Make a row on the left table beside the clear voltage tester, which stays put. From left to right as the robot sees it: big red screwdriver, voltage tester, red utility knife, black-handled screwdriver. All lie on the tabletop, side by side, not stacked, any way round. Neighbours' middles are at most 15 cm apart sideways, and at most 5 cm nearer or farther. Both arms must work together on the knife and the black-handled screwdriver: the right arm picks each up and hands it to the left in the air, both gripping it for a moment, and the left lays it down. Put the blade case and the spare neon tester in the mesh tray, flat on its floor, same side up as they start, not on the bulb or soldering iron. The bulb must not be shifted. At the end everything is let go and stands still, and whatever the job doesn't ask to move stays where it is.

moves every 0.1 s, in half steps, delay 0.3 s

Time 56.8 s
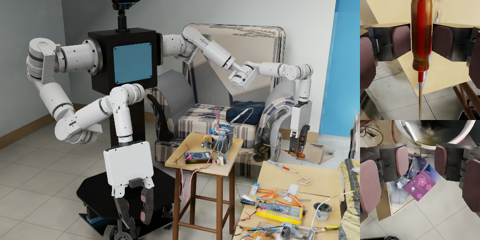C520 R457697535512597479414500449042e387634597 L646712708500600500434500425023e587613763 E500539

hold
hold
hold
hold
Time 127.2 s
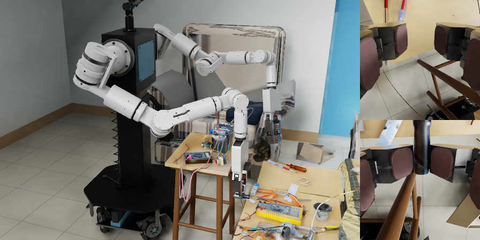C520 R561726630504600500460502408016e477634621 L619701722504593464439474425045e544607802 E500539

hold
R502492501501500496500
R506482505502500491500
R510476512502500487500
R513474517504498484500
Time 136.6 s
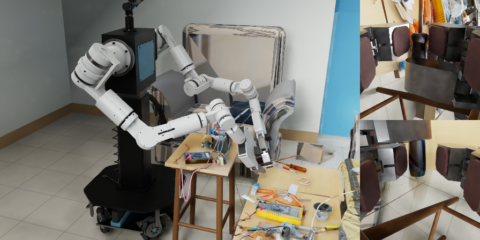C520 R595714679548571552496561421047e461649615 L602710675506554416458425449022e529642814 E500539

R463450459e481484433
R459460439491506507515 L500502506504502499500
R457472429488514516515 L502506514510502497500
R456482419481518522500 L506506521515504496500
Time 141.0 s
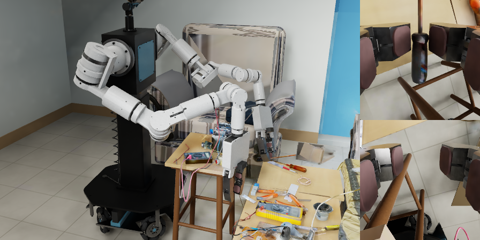C520 R552718617499600500435499424063e475631609 L607716697511588454439469427022e541623809 E500539

hold
hold
hold
hold
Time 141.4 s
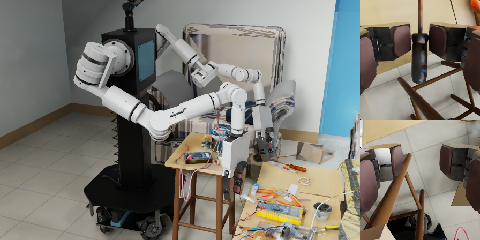C520 R552718617499600500435499424063e475631609 L607716697511588454439469427022e541623809 E500539

hold
hold
hold
hold
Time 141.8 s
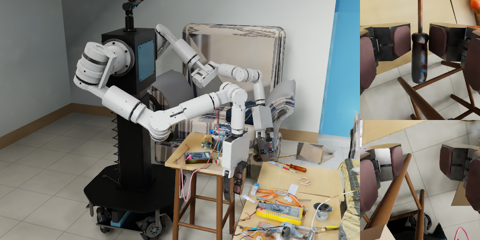C520 R552718617499600500435499424063e475631609 L607716697511588454439469427022e541623809 E500539

hold
hold
hold
hold
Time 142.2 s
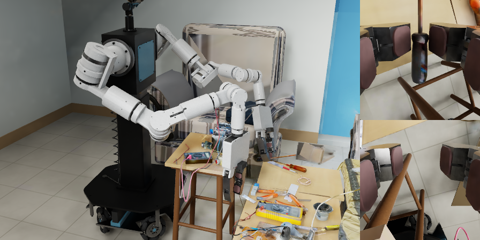C520 R552718617499600500435499424063e475631609 L607716697511588454439469427022e541623809 E500539

hold
hold
hold
hold
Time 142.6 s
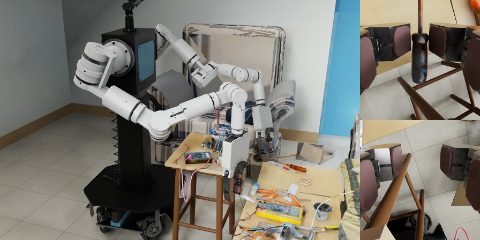C520 R552718617499600500435499424063e475631609 L607716697511588454439469427022e541623809 E500539

hold
hold
hold
hold
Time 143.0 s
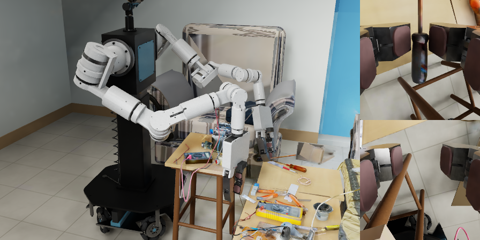C520 R552718617499600500435499424064e475631609 L607716697511588454439469427022e541623809 E500539

hold
hold
hold
L502500514500498500500 B501500494
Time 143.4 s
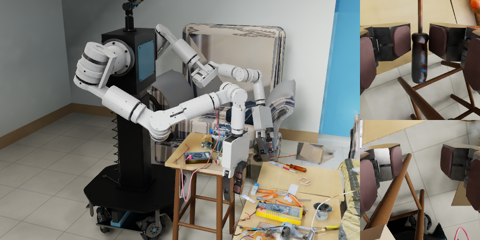C520 R552718617499600500435499424063e475631609 L607716697511588454439469427022e541623810 E500539

L506500527500496500500 B501500489
L508502533500494500500 B501500484
L506504534501494502500 B501500482
L504502534500494500500 B501500479
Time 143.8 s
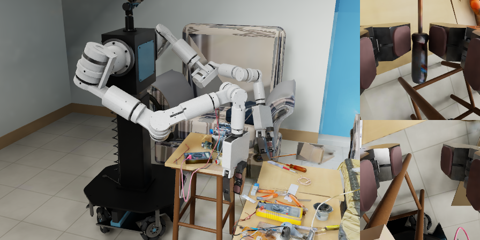C520 R552718617499600500435499424064e474631609 L608715699511588454439469427022e542624811 E500539

L507500536 B501500477
L505504536502496499500 B501500477
L507502535503494501500 B501500477
L507502533500494500500 B501500476
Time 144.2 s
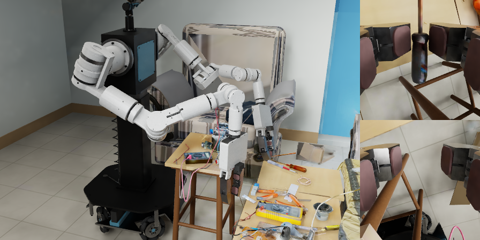C520 R548718613499600500433499426063e470631608 L608715700512588454440469426022e544627815 E500539

L507502533500494500500 B502500476
L505504537500494500500 B502500476
L506502534500494500500 B502500476
L505504536 B501500476
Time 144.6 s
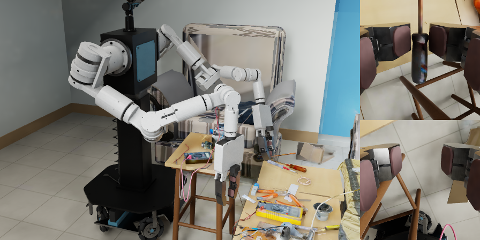C520 R543718609499600500430499429063e465631606 L608715701511588455440470426022e548630816 E500539

L507502534500494500500 B501500477
L508502536500494500500e492520527 B501500477
L506502534500494500500 B501500477
L505502533500494500500 B502500477
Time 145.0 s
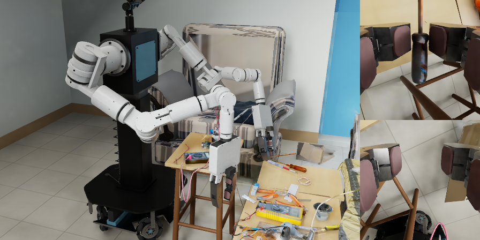C520 R538718604499600500427499432063e460631605 L608715700512588455440470426022e551632818 E500539

L505502535500494500500 B502500476
L505502535 B502500476
L505502535500496500500 B501500476
L505502520 B501500482
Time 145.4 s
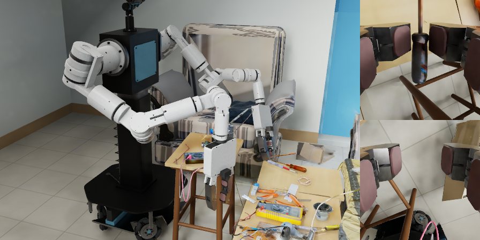C520 R533718600499600500424499435063e455631604 L608715700512588455440470426022e553635819 E500539

L501502506 B501500488
L501500502 B501500492
hold
hold
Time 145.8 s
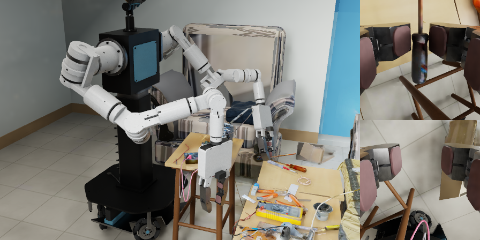C520 R528718597499600500422499437062e451631603 L607715698511588454439470427022e555637819 E500539

hold
hold
hold
hold
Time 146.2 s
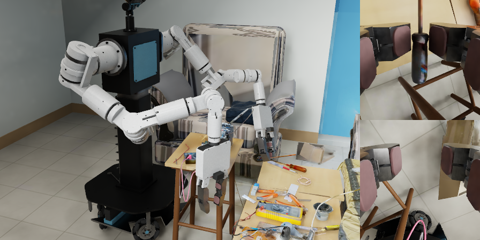C520 R527718596499600500422499438062e449631603 L607715697510588454438470427022e556637817 E500539

hold
hold
hold
hold
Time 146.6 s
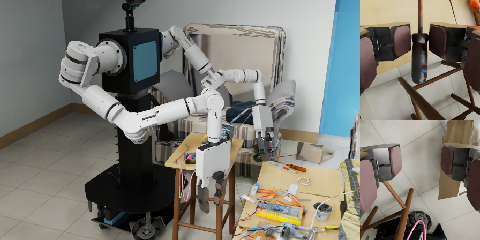C520 R527718596499600500422499438062e449631603 L607715697510588454438470427022e556637817 E500539

hold
hold
hold
hold
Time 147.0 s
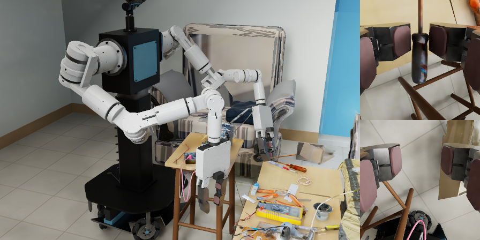C520 R527718596499600500422499438061e449631603 L607715697510588454438470427022e556637817 E500539

hold
hold
hold
hold
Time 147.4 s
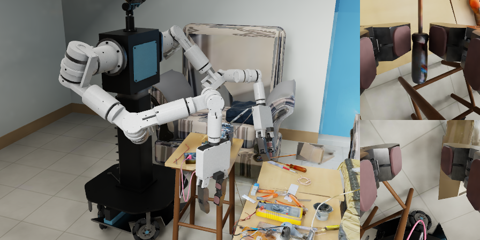C520 R527718596499600500422499438060e449631603 L607715697510588454438470427022e556636817 E500539

hold
hold
hold
hold
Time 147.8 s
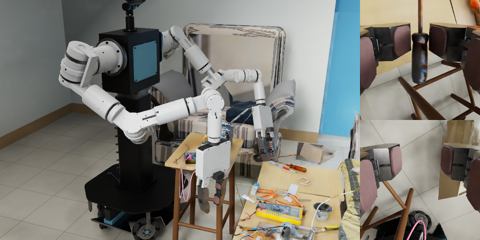C520 R527718596499600500422499438060e449631603 L607715697510588454438470427022e556636817 E500539

hold
hold
hold
hold
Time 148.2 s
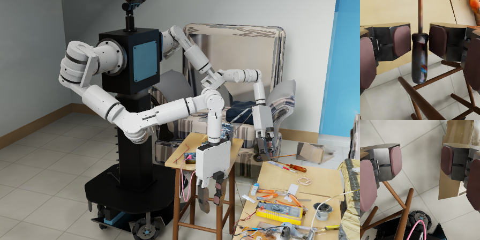C520 R527718596499600500422499438059e449631603 L607715697510588454438470427022e556636817 E500539

hold
hold
hold
hold
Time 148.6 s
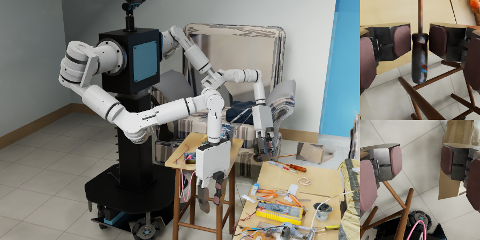C520 R527718596499600500422499438059e449631603 L607715697510588454438470427022e556636817 E500539

hold
hold
hold
hold
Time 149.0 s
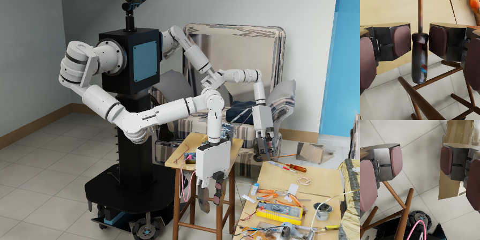C520 R527718596499600500422499438060e449631603 L607715697510588454438470427022e556637817 E500539

hold
hold
hold
hold
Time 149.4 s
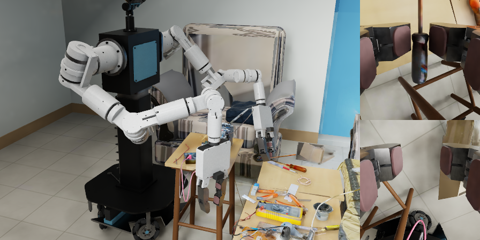C520 R527718596499600500422499438059e449631603 L607715697510588454438470427022e556637817 E500539

hold
hold
hold
hold
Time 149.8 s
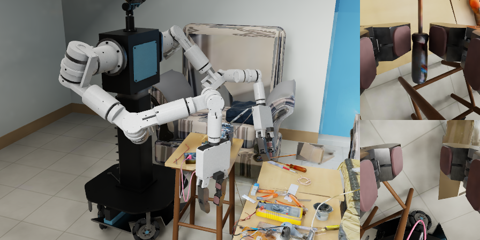C520 R527718596499600500422499438060e449631603 L607715697510588454438470427022e556637817 E500539

hold
hold
hold
hold
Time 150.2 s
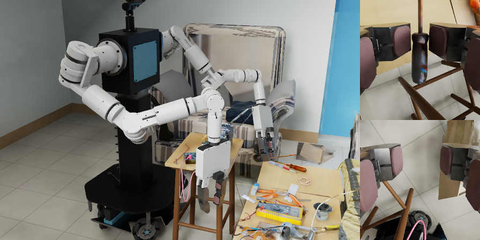C520 R527718596499600500422499438060e449631603 L607715697510588454438470427022e556637817 E500539

hold
hold
hold
hold
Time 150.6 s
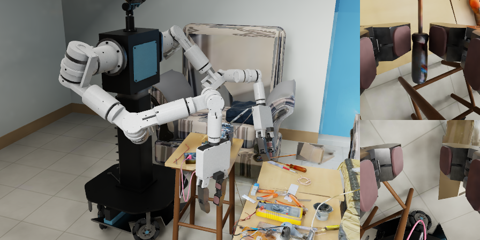C520 R527718596499600500422499438060e449631603 L607715697510588454438470427022e556637817 E500539

hold
hold
hold
hold
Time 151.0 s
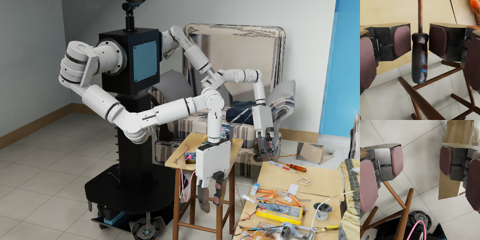C520 R527718596499600500422499438061e449631603 L607715697510588454438470427022e556637817 E500539

hold
hold
hold
hold
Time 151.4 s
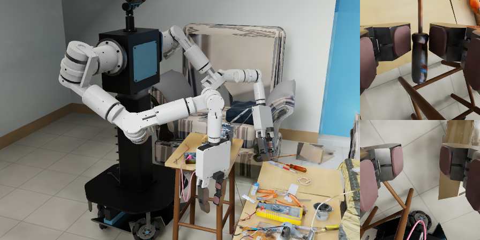C520 R527718596499600500422499438062e449631603 L607715697510588454438470427022e556637817 E500539

hold
hold
hold
hold
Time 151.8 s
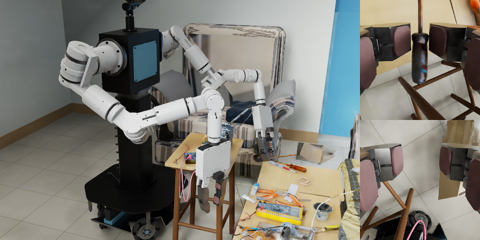C520 R527718596499600500422499438062e449631603 L607715697510588454438470427022e556637817 E500539

hold
L499508498507500501500
L499514498512500501500
L497512495513500500500
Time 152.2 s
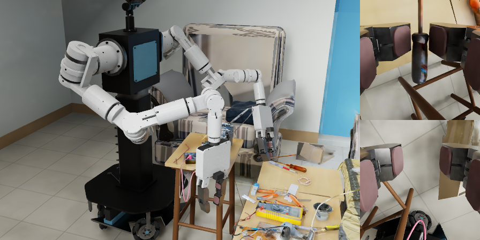C520 R527718596499600500422499438063e449631603 L607715697510588454438470427022e557636816 E500539

L498514496516500501500
L497514495518502500500
L499512494518502500500
L497512495516502501500
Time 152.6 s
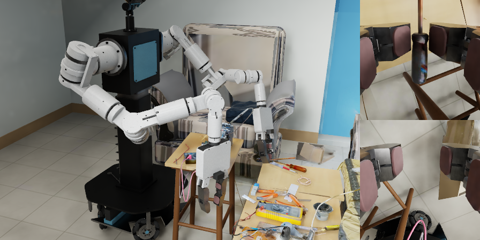C520 R527718596499600500422499438063e449631603 L607719698510593464439477424022e557632808 E500539

L499512494516502501500
L497514495516500501500
L497512495516500501500
L499518494512502501500
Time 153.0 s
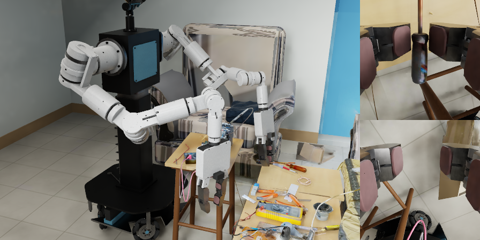C520 R527718596499600500422499438063e449631603 L607723698509597476438487422022e557625795 E500539

L500522491506502499500
L502526495
L503526496
L501524497
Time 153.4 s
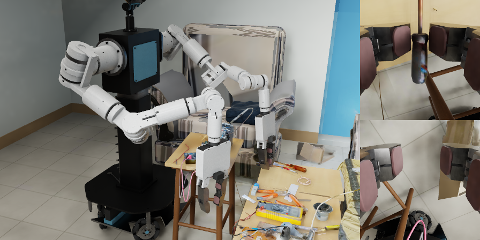C520 R526718596499600500421499438063e449631603 L607727696509598485438494422022e555618785 E500539

L501524497
L501514497e492498484
L499504498e494496489
L499500498500500500510
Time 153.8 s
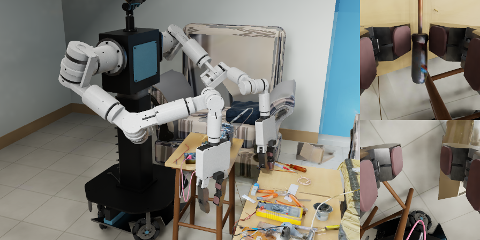C520 R526718596499600500421499438064e449631603 L608731695509598485438494422022e554618782 E500539

L500498500500500500510
L500498500500500500511
L500498500500500500508
hold
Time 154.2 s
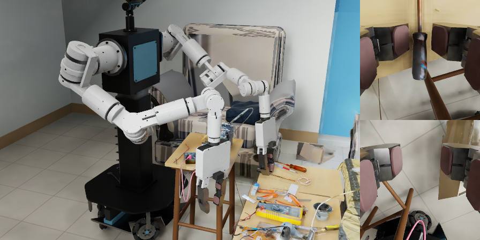C520 R526718596499600500421499438063e449631603 L607732695509598485438494422033e553618781 E500539

hold
L498486501
L497470504
L498454505
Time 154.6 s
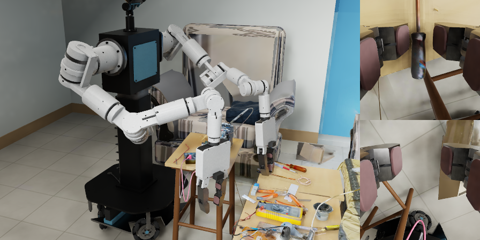C520 R526718596499600500421499438064e449631603 L607732695509598485438494422041e553618781 E500539

L497444508498500501500
L498438510491496505500
L501436511483494507500
L505440513477494508500
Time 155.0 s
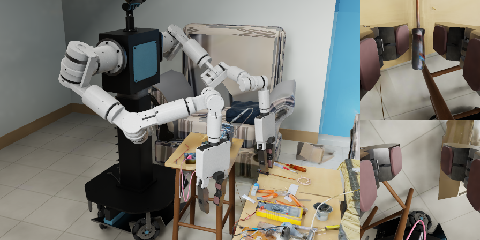C520 R526718596499600500421499438063e449631603 L606723697509599485438494422040e556619786 E500539

L504444516473492510500
L507448517474492511500
L506454515476494510500
L504466512481494508500e497528547
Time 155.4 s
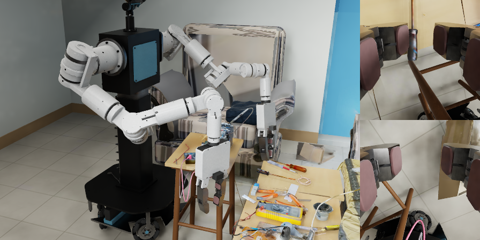C520 R526718596499600500421499438063e449631603 L606709698504595470442477422040e560622799 E500539

L503476510487496505500e493522531
L500488504495498503500
L502498504
hold
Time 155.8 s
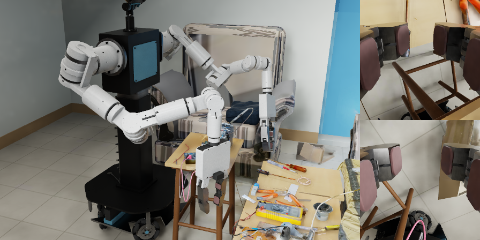C520 R527718596499600500421499438063e449631603 L607701700500590456447463424040e561627810 E500539

hold
hold
hold
hold
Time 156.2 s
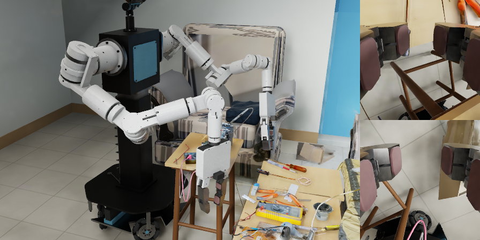C520 R527718596499600500422499438063e449631603 L607701702500590456448462423040e561628812 E500539

hold
hold
hold
hold
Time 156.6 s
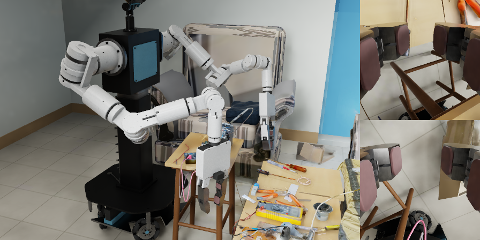C520 R527718596499600500422499438062e449631603 L607701701500590456448462423040e561628812 E500539

hold
hold
hold
hold
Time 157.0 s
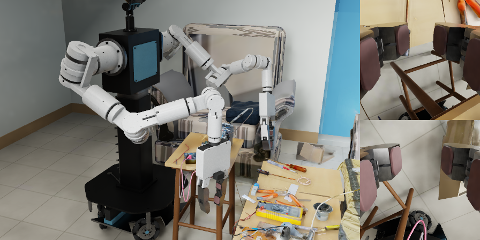C520 R527718596499600500422499438062e449631603 L607701701500590456448462423040e561628812 E500539

hold
hold
hold
hold
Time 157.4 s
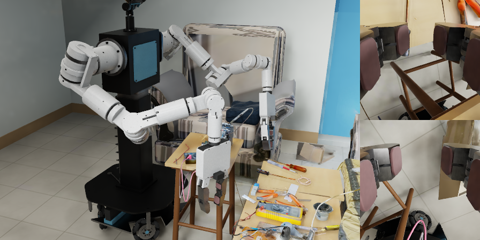C520 R527718596499600500422499438061e449631603 L607701701500590456448462423040e561628812 E500539

hold
hold
hold
hold
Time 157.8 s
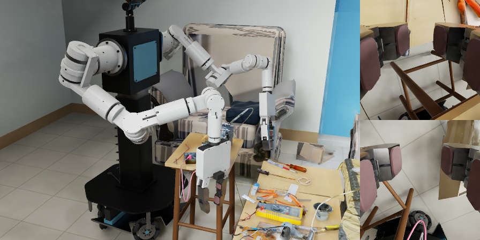C520 R527718596499600500422499438060e449631603 L607701701500590456448462423040e561628812 E500539

hold
hold
hold
hold
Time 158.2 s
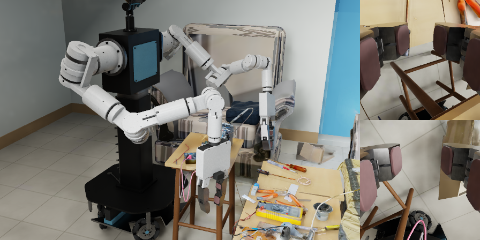C520 R527718596499600500422499438060e449631603 L607701701500590456448462423040e561628812 E500539

hold
hold
hold
hold
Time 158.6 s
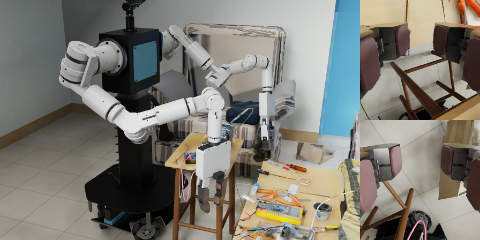C520 R527718596499600500422499438059e449631603 L607701701500590456448462423040e561628812 E500539

hold
hold
hold
hold
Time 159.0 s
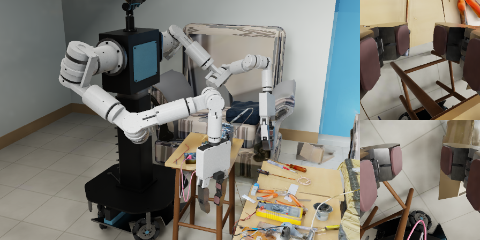C520 R527718596499600500422499438059e449631603 L607701701500590456448462423040e561628812 E500539

hold
hold
hold
hold
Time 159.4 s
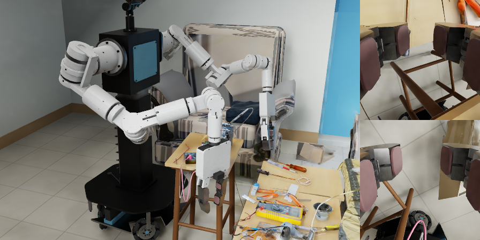C520 R527718596499600500422499438059e449631603 L607701701500590456448462423040e561628812 E500539

hold
hold
hold
hold
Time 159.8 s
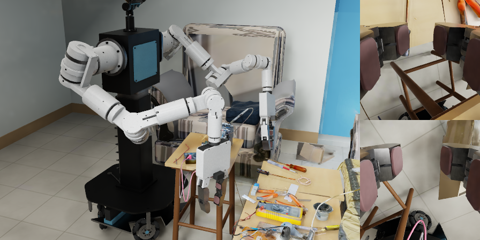C520 R527718596499600500422499438059e449631603 L607701701500590456448462423040e561628812 E500539

hold
hold
hold
hold
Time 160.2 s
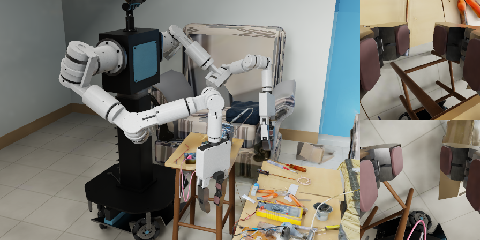C520 R527718596499600500422499438060e449631603 L607701701500590456448462423040e561628812 E500539

hold
hold
hold
hold
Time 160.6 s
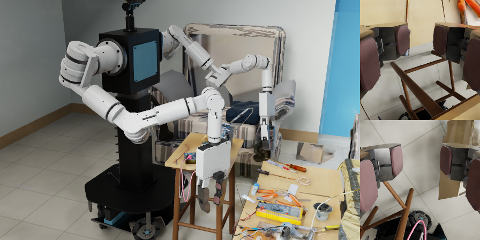C520 R527718596499600500422499438060e449631603 L607701701500590456448462423040e561628812 E500539

hold
hold
B500499506
B500498512
